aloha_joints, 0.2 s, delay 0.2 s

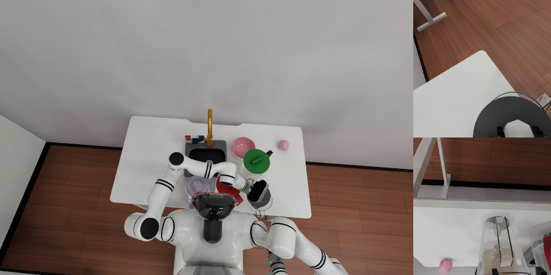R joints -26 74 -36 94 -101 -99 135, 29 -273 167, 82 8 -56, -9 100 0, 51. L joints -96 -109 -40 -81 102 -50 22, 185 -233 220, -6 -54 -84, -84 48 -25, 41. Camera -23 16 1345, 42 2 -91, 5 -100 0
[-1.677, -1.904, -0.694, -1.411, 1.778, -0.872, 0.385, 0.66, -0.461, 1.292, -0.620, 1.643, -1.769, -1.735, 2.358, 0.82]

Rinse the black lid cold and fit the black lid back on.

[-1.727, -1.984, -0.695, -1.311, 1.786, -0.853, 0.390, 0.00, -0.461, 1.292, -0.620, 1.643, -1.769, -1.735, 2.358, 0.84]
